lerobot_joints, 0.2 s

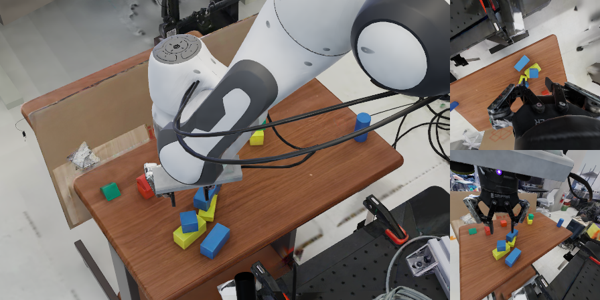R joints 17 22 3 -130 -5 153 45, 500 185 119, -1 -1 -100, 34 94 -1, 55. Camera -157 516 1095, 56 -34 -76, -53 -85 0
{"j1.pos": 17.2, "j2.pos": 22.0, "j3.pos": 2.7, "j4.pos": -129.8, "j5.pos": -5.2, "j6.pos": 153.0, "j7.pos": 44.6, "grip.pos": 62}

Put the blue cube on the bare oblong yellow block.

{"j1.pos": 16.3, "j2.pos": 22.2, "j3.pos": 3.6, "j4.pos": -129.9, "j5.pos": -4.2, "j6.pos": 153.8, "j7.pos": 43.5, "grip.pos": 62}
